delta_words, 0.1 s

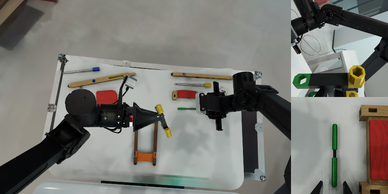R 210 737 122, -57 82 1, 1 0 100, 22. L 33 489 60, 99 11 0, 10 -94 -32, 8. Camera 759, 0 98 22, 100 0 0

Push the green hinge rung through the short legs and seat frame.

R left 3 down 7 away 1 tipaway 0 close 1 L right 0 close 8
